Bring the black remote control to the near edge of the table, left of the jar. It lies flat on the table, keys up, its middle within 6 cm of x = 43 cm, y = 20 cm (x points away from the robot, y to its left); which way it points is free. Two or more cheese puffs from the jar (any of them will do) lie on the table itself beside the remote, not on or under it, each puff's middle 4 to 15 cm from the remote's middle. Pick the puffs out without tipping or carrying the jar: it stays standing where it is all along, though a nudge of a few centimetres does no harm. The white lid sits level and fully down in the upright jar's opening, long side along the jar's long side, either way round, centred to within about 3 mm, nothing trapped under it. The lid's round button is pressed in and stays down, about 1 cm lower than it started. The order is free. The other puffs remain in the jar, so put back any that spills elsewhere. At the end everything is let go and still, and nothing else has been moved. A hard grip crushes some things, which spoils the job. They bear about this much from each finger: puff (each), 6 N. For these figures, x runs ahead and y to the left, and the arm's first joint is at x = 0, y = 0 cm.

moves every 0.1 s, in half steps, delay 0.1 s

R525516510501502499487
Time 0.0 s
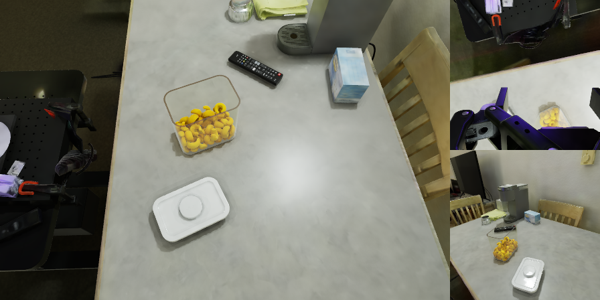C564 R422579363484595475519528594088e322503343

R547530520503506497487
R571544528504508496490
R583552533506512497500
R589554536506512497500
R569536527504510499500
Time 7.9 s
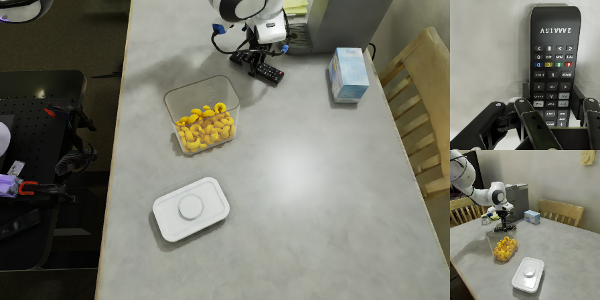C564 R523671403501600500557500582043e425556356

R487480498500498503460
R485454498500498503460
R469432495500498503460
R452414492
R448428493
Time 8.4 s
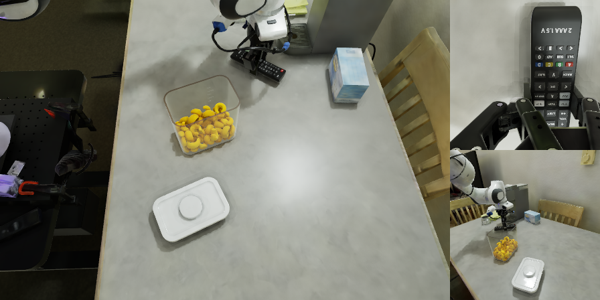C564 R524667403502600500556499583043e424553356

R449448492500498506490
R457468491501500507490
R462482491501500507490
R468488491503502506490
R472486493503502506490
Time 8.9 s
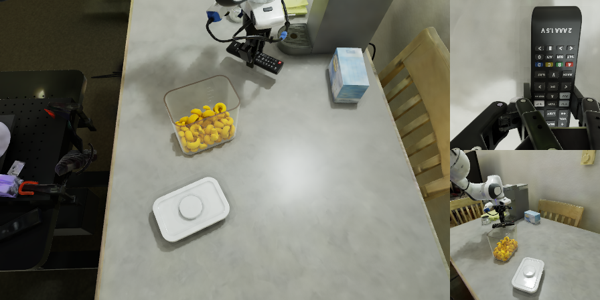C564 R520662403502600499555500583043e422547355

R478486496504502504490
R483486499
R489492502
R494498503
R498502504
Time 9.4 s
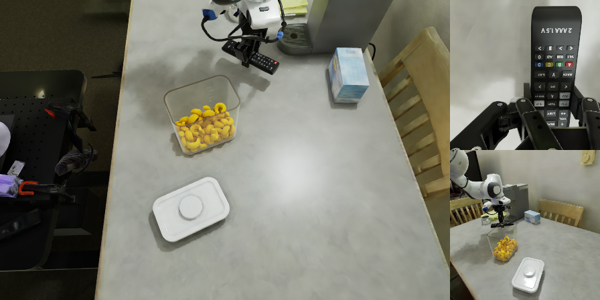C564 R517660402500600500556500583043e421544354

R503504503
R505504503
R507504502
R479502497500508500490
R451502493500518500490
R423502489500528500490
R403498482499532499490
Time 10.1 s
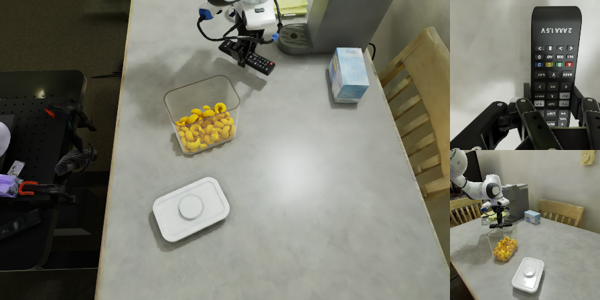C564 R512661403499600501561500579043e419540353

R396492477497534497490
R391488471496534498490
R390486470496534498490
R393486470496534498490
R394486471497536497490
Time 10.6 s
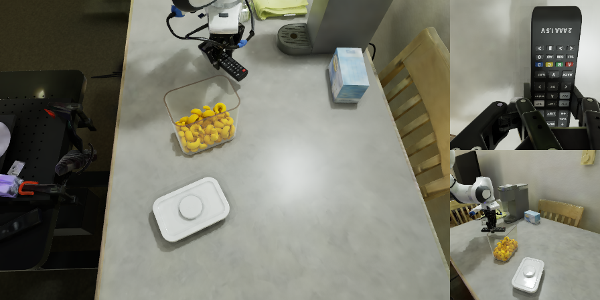C564 R494662401498600501576501565043e411529352

R395486473497536497490
R397486474496536496490
R396486477496534496490
R399484480496534496490
R400484482496534496490
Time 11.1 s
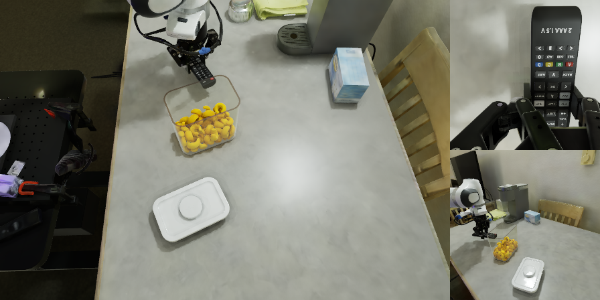C564 R475662397497600501588502547043e402519351

R403488482497534494490
R410492484499534496490
R417496485499530496490
R448494490499520496490
R466504495499514496490
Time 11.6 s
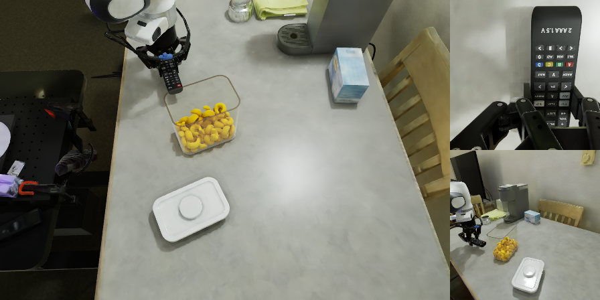C564 R457663394497600500595503530043e394513352

R483512499500510494490
R489520502500510494490
R493522504499508496490
R498522507
R507522510
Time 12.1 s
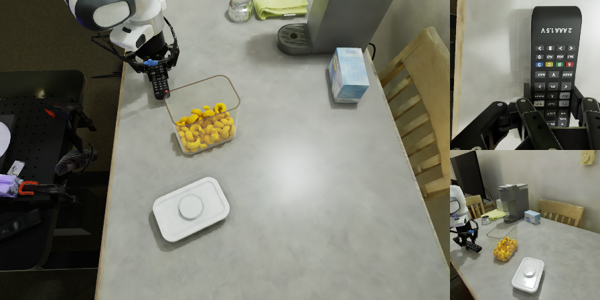C564 R452666392498600500597502524043e393512353

R512524511
R515526511
R515526511
R515524511
R516518509
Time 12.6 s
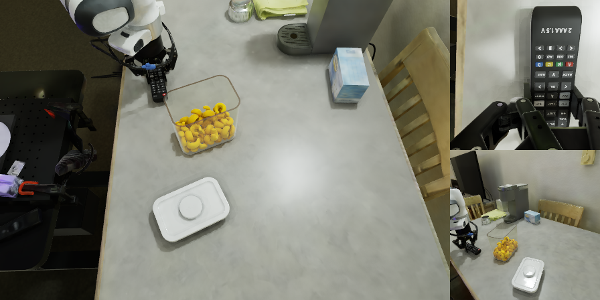C564 R451669392498600501597502523043e394513354

R519512510
R519510510499496496490
R519508510499496496490
R519508510499496496525
R519508510499496496525
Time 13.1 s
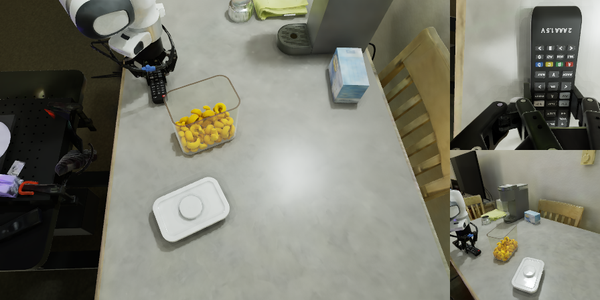C564 R451670392498600501597502523043e395514354

R519506510499498496525
R515506508499500499519
R511506506499500499510
R505504503
hold
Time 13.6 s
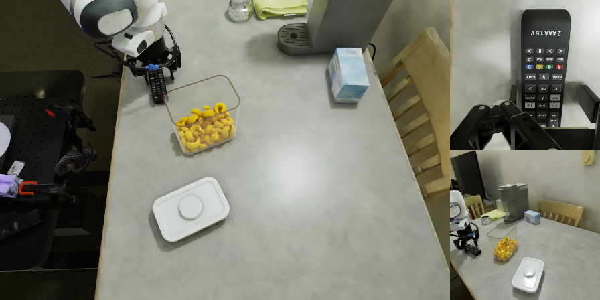C564 R453671394500600500597500524068e396515355

hold
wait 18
R496498498
R496500498
R497472497
R499444499
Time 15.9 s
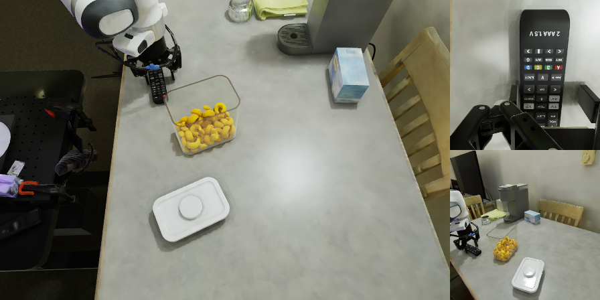C564 R453671394500600500597500524068e394514355

R510406491
R519376483
R539370462503500503492
R555374445503498503492
R570388434503498503494
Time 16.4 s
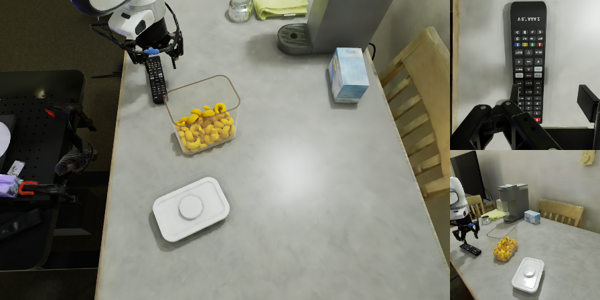C564 R459652389501600499597499523059e385507350

R580400434504498504500
R586412434505496506500
R590418433507494505500
R584438432508490506500
R577454433511488506500
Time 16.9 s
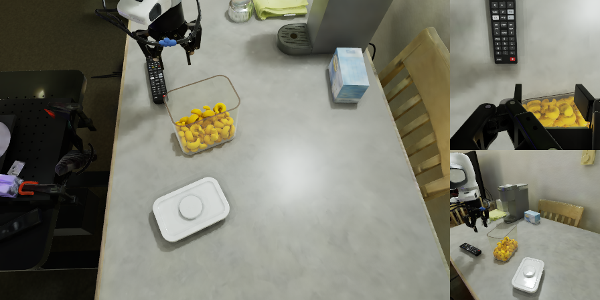C564 R473634374502600498597499523060e379504345

R569468439511488506500
R564484440514486506500
R560498444514484506500
R555508451515484508500
R551514457512484508500
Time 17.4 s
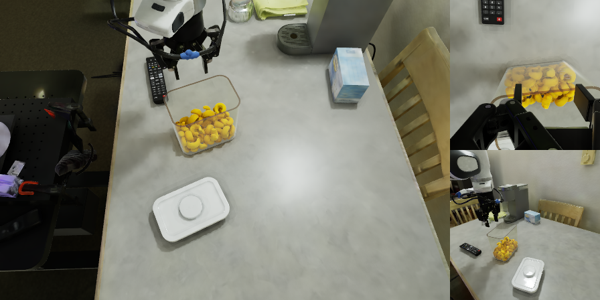C564 R482628360500600502596499530060e380504341

R541516477511488506500
R536516484511490506500
R532516490511490506500
R530516489511490506500
R529516487511492506500
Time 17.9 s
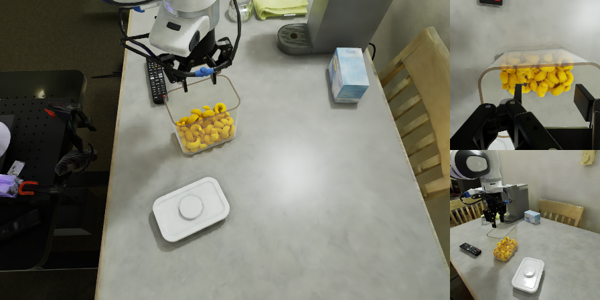C564 R486629354499600504594500534060e384505340

R528516489510492505500
R527516492510492505500
R527514492510492505500
R526514493510492505500
R524514497510494505500
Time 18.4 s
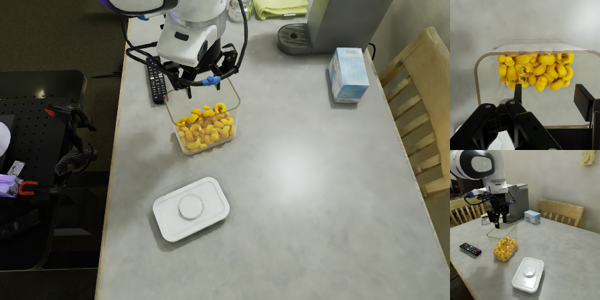C564 R488629351497600505593500537060e386506339

R520514501510496505500
R518514505508496503500
R517512507508496503500
R517512507508496503500
R517512507508496503500
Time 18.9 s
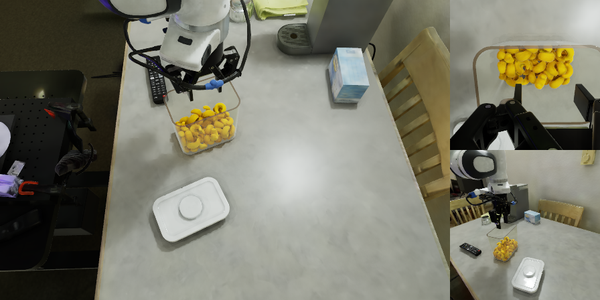C564 R489630350497600506593501538060e387507338

R515512505507498502500
R511510503
R505506503
R503500503
R498496504
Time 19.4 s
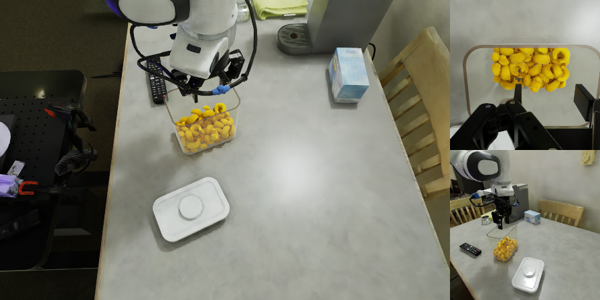C564 R491632351496599509592500539060e390508338

R497494503
R497496503
R496496501
R496496501
R494496500
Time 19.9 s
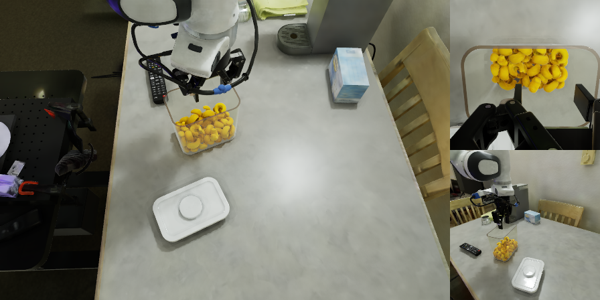C564 R491631351496599510592500539060e390509338

R494496500
R496496498
R496498498
R496498498
R494498500
R494500500
R494500500
R497502500
hold
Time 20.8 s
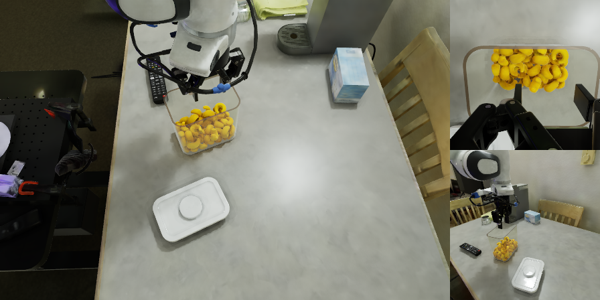C564 R491631351496599510592500539060e389508338

hold
hold
hold
R498516504499502493472
R494532508497504484472
R488560513494508476475
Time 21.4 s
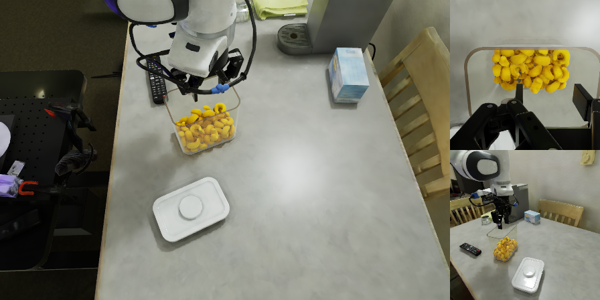C564 R490632351498600509593499538048e389508338

R482576516493508471484
R482564513493506477494
R488558511492504483500
R501550507494502487500
R510546505495500488500
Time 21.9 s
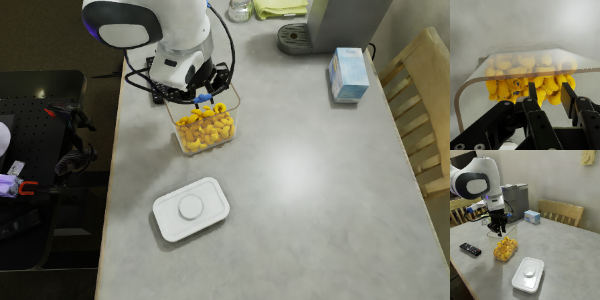C564 R487644354510599507594488533032e389508339

R513544502495498491500
R515544502495498494500
R517540501496498496500
R520536501496498496500
R521534500496498496500
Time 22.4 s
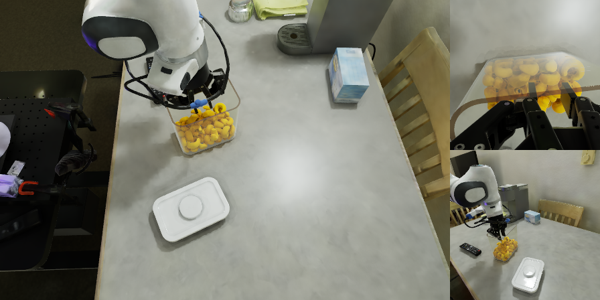C564 R487649354512599507594486532032e391510339

R521534500496498496500
R521532500495496497500
R521530500495496497500
R521524500495496497500
R523520498496498496500
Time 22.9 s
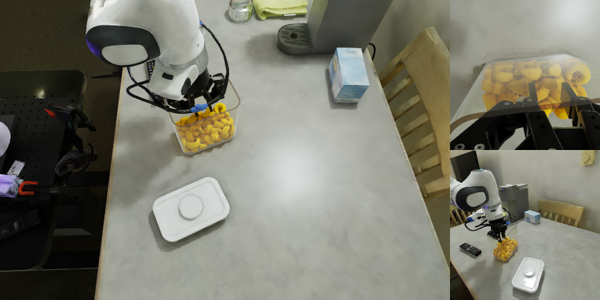C564 R486653354512599507594486533032e394511339

R523516498496498496500
R523514498
R521512500
R521512500
R518512500
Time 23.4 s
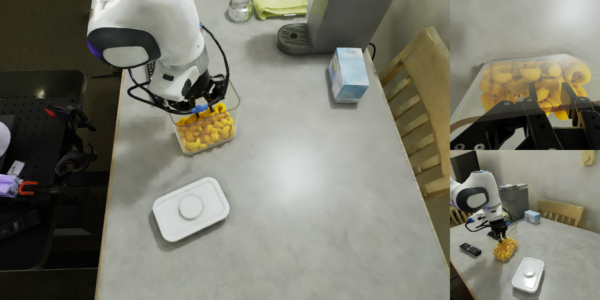C564 R487653354513599506593485533032e395512339

R516510499
R510506499
R506502500
hold
hold
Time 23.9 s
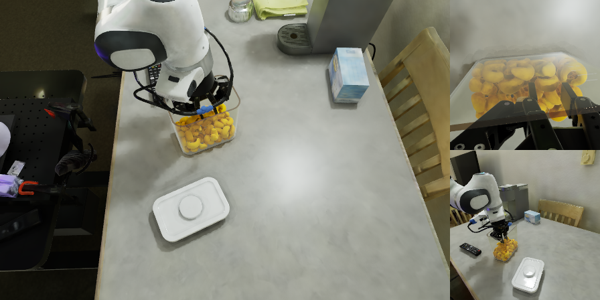C564 R490655354514599505593485534032e396513340

R497496500
R496496498
R496496498
R496496498
R496496498
R496496498
R496496498
R496496498
R496496498
R496498498
R496498498
R496498498
R494500500
R494500500
R499502501
R504506504
R505508503
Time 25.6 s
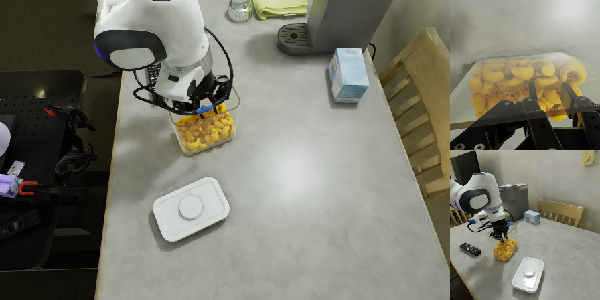C564 R489655354514599505593485534032e396513340

R505510503
R505512503
R504514504
R503516503
R503518503
R503518503
R504520502
R505520503
R508520503
R510518502
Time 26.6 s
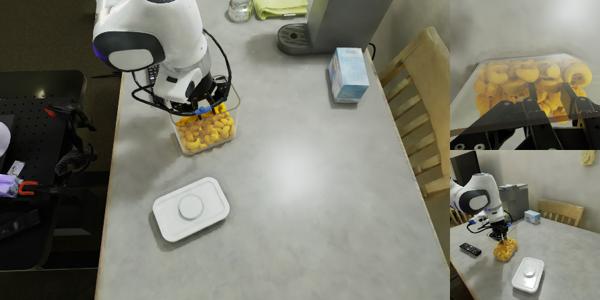C564 R488656354513599505593486534032e396513340

R511516503
R511516503
R511516503
R511514503
R510510502
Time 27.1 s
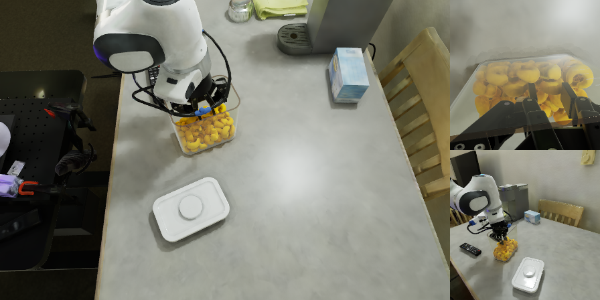C564 R488657354514599505593485534032e397513340

R508506503
R505504503
R505502503
R503500503
hold
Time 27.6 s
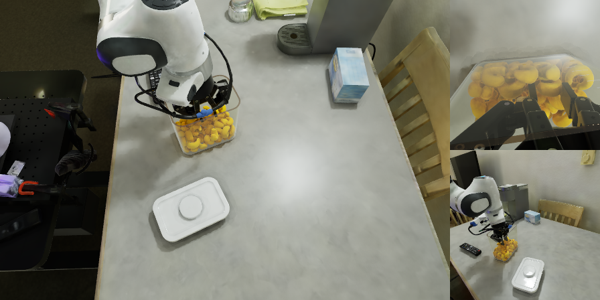C564 R489658354514599505593485534032e398514340

hold
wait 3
R500496500500500500495
R500496500500500500495
R500498500500500500495
hold
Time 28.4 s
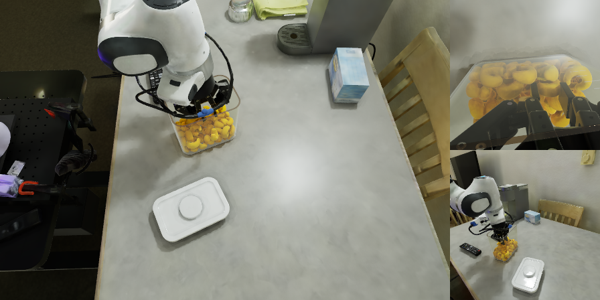C564 R490658355514599505593485534027e398514340

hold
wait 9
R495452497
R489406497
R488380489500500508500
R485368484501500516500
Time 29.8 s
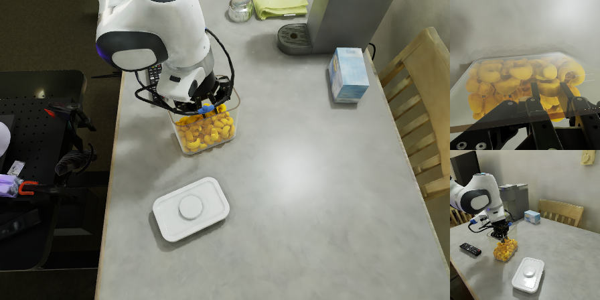C564 R490651354514599505593485534027e395512340

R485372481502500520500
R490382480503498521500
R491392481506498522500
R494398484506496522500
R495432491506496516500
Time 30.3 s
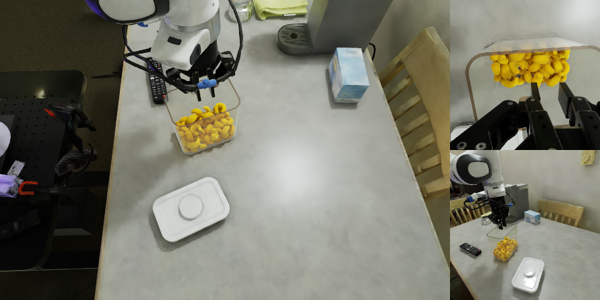C564 R489628350502600503594497533027e384506339

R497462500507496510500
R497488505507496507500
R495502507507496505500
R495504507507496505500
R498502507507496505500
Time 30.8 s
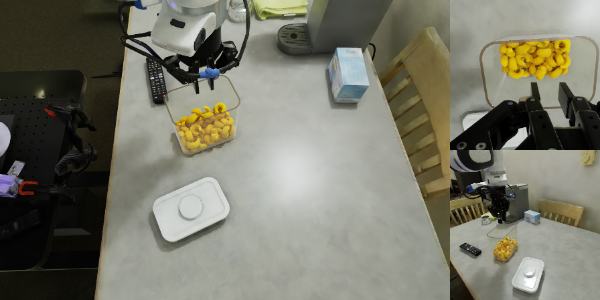C564 R488623349499600504594500533027e382505339

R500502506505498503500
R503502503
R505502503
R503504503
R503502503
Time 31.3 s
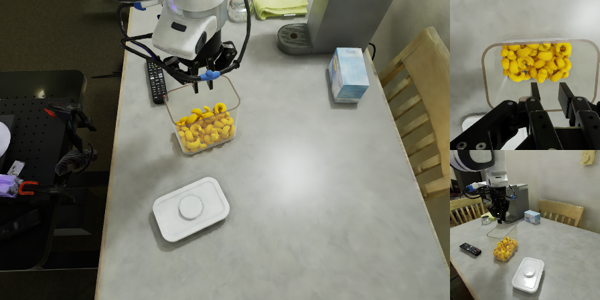C564 R488623349497600506594500534027e383505338

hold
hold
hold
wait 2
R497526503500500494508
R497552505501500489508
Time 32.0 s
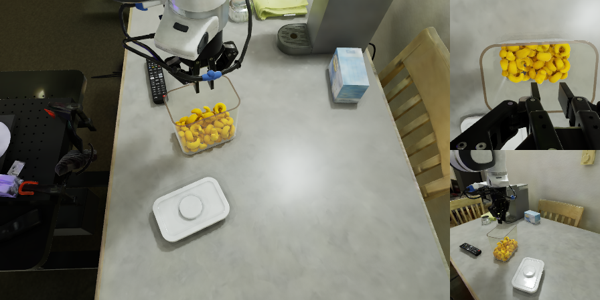C564 R488623349497600506594501534028e384506338

R497582508502500482506
R495602510504500478500
R491600508504500478500
R494592505502500482500
R496578504502500485500
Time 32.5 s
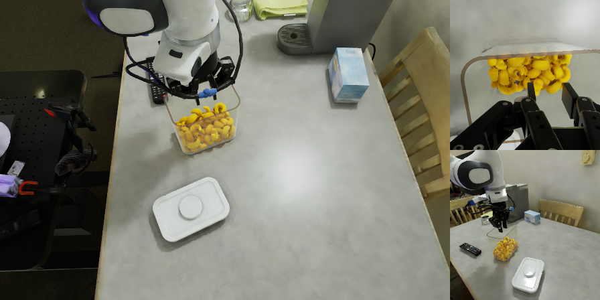C564 R488639351506599508594491534034e388508338

R501564504502500487500
R501552504501500489500
R503542503500500492500
R503534503499498493500
R503528503500498494500
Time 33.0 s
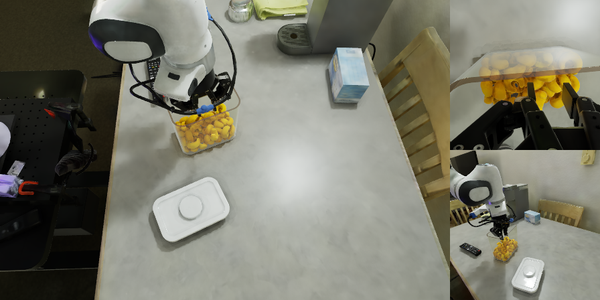C564 R489649352510599509594488533034e393511338

R503524503500498494500
R504522502500498494500
R504522502499498493500
R507522502499498493500
R507516502500498494500
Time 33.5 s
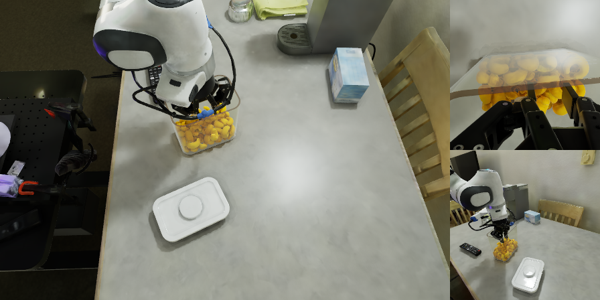C564 R489653352510599509594487533034e395512338

R504512502
R504506502
R507502502499500493500
R507500502499500493500
R506500500
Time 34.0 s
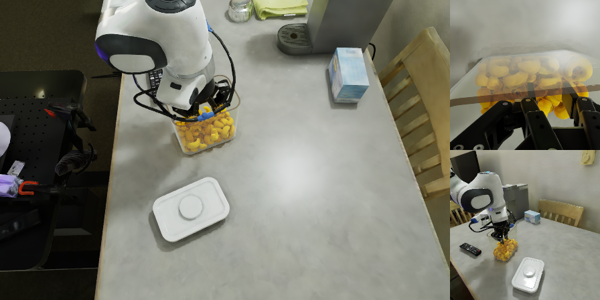C564 R489654352511599509593487533034e397513338

hold
hold
R496502501
R494500503
R496498501
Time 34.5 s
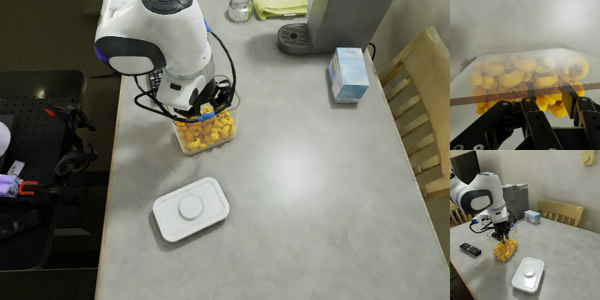C564 R490655352513599509593485533034e397513338

R496498501
hold
R499496499
R500496497
R500496497
R500496497
R500496497
R500496497
R499496499
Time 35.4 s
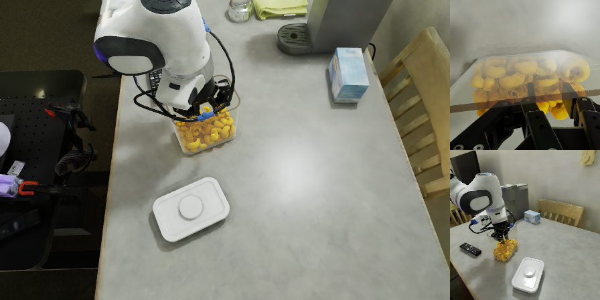C564 R489655353513599509593485533034e397513339

hold
hold
hold
hold
hold
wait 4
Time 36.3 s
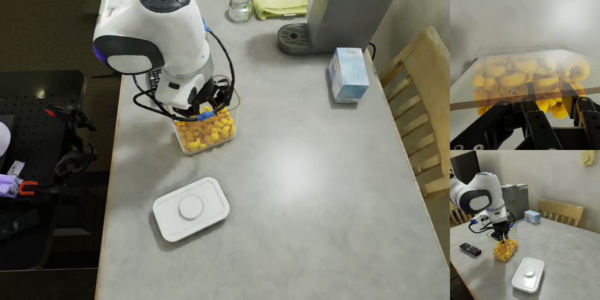C564 R489655353513599509593485534034e396513339

R504504502
R508508503
R508508503
R510510505
R511514503
R510516502
R508520500
R508522500
R507524502
R507524502
R507524502
R508524500
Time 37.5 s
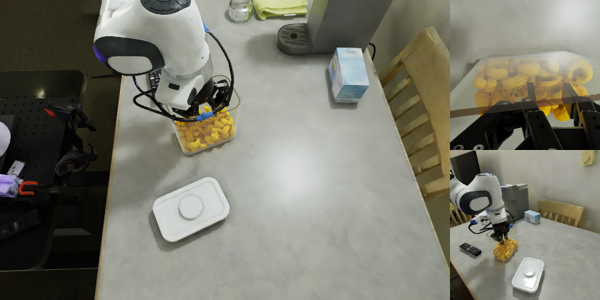C564 R488656353512599509593486534034e397513339

R510522502
R511520501
R513518502
R513518502
R513516502
R513516502
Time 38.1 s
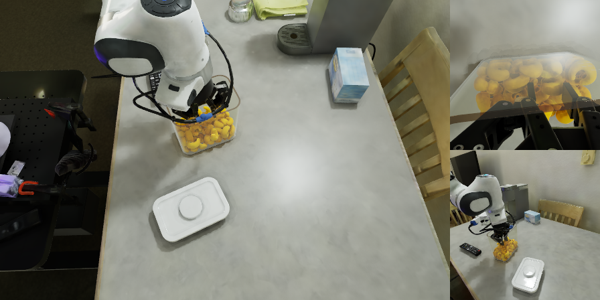C564 R488657353512599509593486534034e398514339

R511516501
R510512502
R508506500
R508502500
R506498500
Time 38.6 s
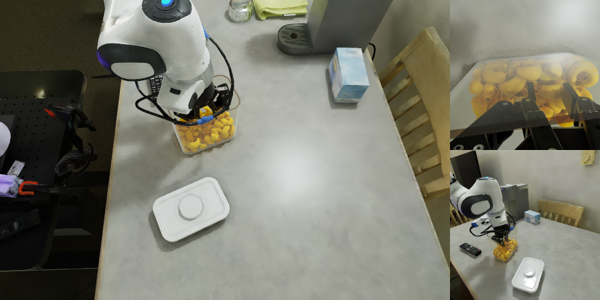C564 R489659353513599509593485533034e399515339

R503498500
hold
hold
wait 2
R499498499500500503494
R499498499500500503494
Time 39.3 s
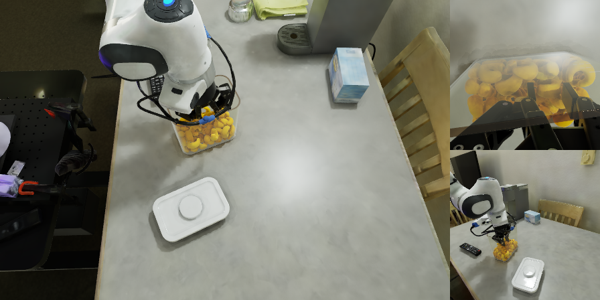C564 R490659353513599509593485533033e400515339

R497498500500500503495
hold
hold
hold
hold
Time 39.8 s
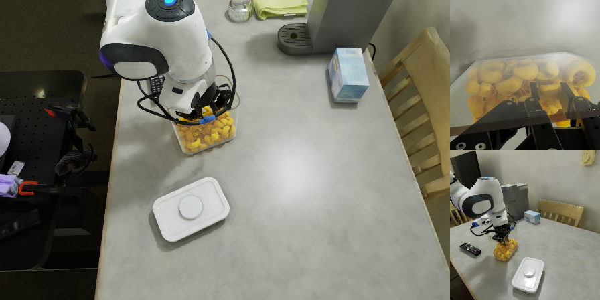C564 R490659353512599509593486533028e400515339

hold
hold
hold
R500500500500500500506
R500498500500500500506
R500498500500500500496
